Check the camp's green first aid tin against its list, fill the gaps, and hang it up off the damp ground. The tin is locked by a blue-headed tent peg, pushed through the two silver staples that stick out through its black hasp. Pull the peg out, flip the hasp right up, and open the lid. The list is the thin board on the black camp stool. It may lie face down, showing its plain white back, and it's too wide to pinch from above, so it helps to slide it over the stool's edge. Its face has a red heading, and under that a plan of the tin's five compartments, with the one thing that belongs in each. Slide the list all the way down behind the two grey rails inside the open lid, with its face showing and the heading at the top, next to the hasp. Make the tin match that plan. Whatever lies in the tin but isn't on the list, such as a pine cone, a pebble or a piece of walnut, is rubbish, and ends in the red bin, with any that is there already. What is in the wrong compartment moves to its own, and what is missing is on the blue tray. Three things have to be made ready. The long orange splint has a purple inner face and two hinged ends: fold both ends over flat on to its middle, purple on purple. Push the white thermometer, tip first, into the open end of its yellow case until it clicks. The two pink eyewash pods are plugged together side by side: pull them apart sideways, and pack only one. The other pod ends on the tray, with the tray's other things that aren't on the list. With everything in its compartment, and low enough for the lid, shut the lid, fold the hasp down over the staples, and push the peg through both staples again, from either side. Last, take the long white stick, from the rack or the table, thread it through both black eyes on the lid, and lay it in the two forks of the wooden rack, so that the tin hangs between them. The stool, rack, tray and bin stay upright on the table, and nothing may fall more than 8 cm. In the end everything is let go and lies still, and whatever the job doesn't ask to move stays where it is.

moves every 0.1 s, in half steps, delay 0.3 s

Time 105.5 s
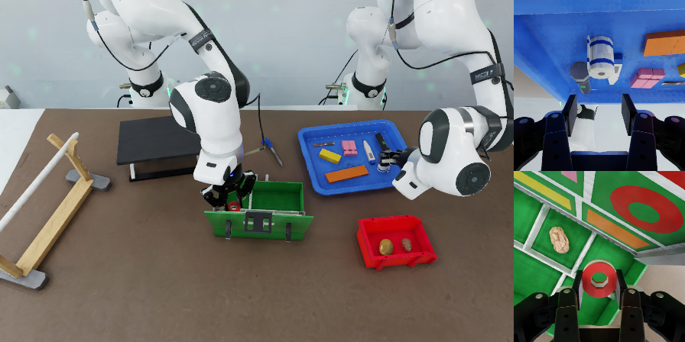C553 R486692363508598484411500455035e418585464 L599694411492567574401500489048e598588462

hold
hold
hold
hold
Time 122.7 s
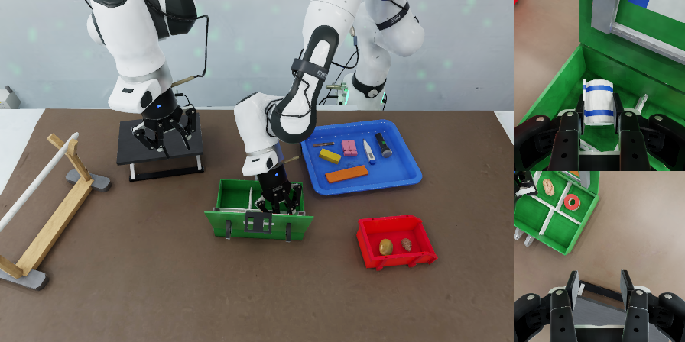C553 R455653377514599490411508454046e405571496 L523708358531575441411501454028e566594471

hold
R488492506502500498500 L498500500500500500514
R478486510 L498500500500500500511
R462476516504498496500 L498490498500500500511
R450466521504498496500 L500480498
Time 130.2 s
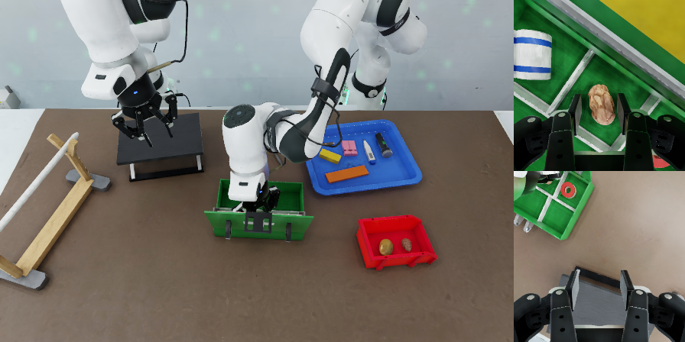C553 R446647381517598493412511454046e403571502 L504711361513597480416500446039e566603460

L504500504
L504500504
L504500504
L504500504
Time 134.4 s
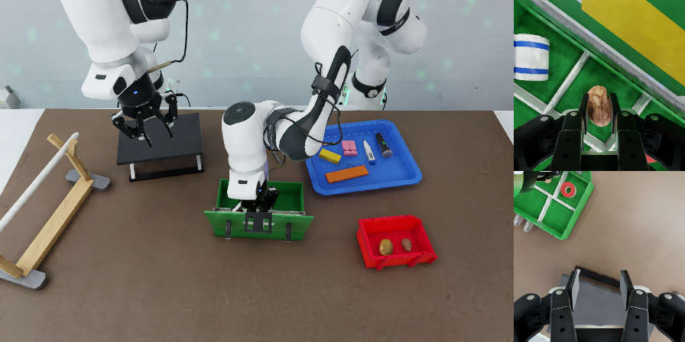C553 R446647381517598493412512454046e403571502 L503707360512597479416498446023e567602461

L556358487510514498490
L574354479512518498490
L586352475512520498490
L596362473512522500490
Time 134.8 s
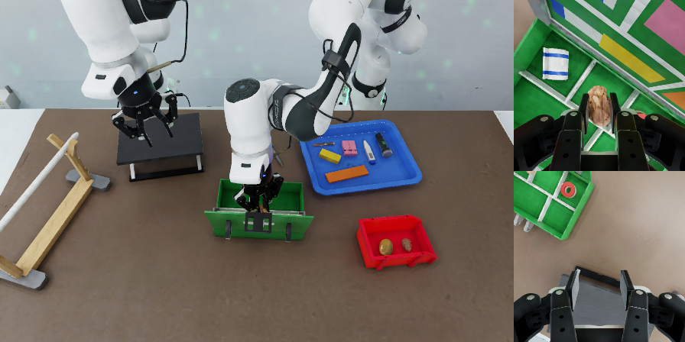C553 R446647381517598493412512454046e403571502 L506691360511597480415499447023e571596464

L600372473512522500490
L614404471514522500490
L626430468514524500490
L641462462514524500490
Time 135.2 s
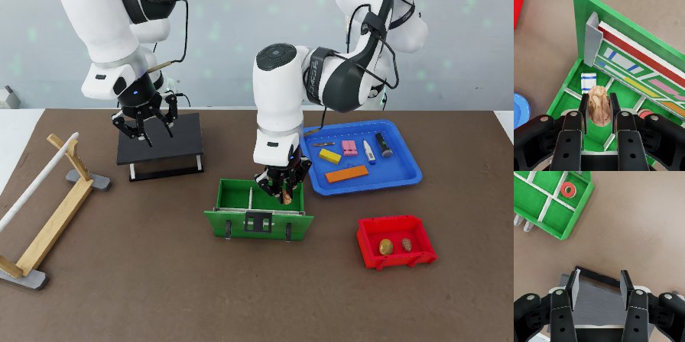C553 R446647381517598493412512454046e403571502 L520669356509598483411501454023e579589468

L653484458512524500490
L659500458512522502490
L663508460512522502490
L656528468514524502490
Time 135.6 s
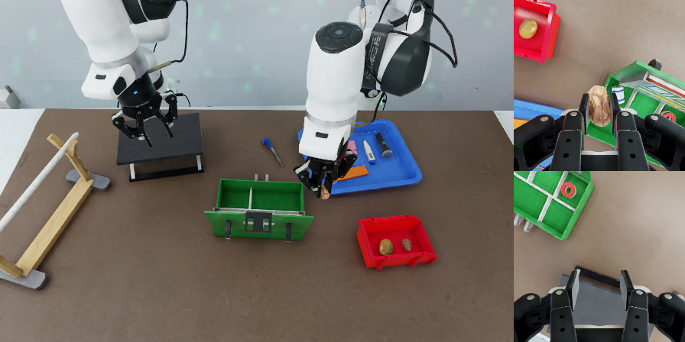C553 R446647381517598493412512454046e403571502 L540658351506599488407502464023e587585469

L648544472512524502490
L632574474512524502490
L618602472512524502490
L600622465510522502490
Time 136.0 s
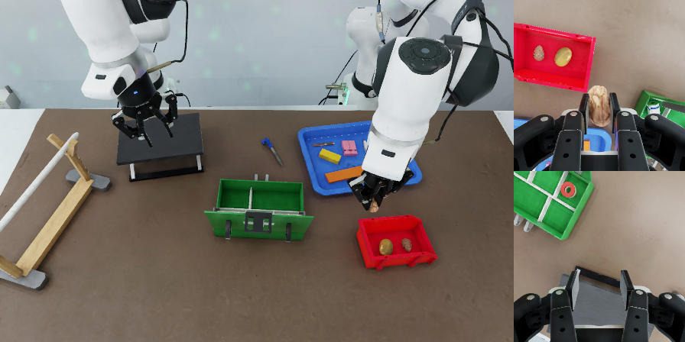C553 R446647381517598493412512454046e403571502 L566659345503600492404501474023e594585466

L588634463508522502490
L564632465506518502490
L544624471504514502490
L522610478502510500490
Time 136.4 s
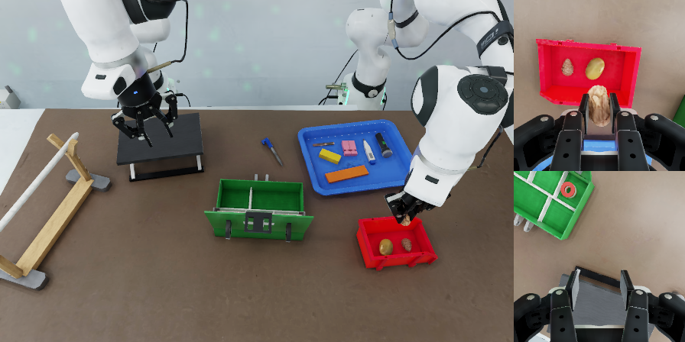C553 R446647381517598493412512454046e403571502 L585672342501600498401501483023e599587462

L506600482500508500490
L498582486498506500490
L496570488
L496552490
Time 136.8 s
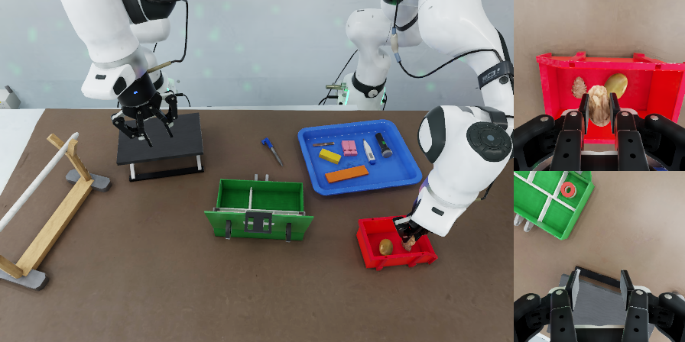C553 R446647381517598493412512454046e403571502 L593691340500600501401500488023e601592456

L496540490
L496528488
L496522488
L496516486
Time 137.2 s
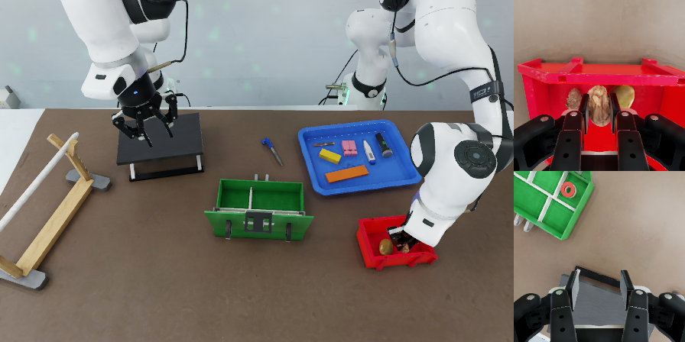C553 R446647381517598493412512454046e403571502 L593701340500600500401500488023e600594453

L496514486
L496512486
L496510486
L496510486
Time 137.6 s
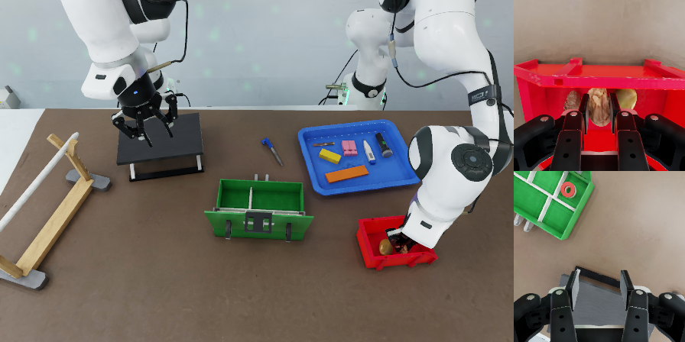C553 R446647381517598493412512454046e403571502 L593703340500600500401500488023e600595453

L496510488
L498508488
L498502490
L498498490
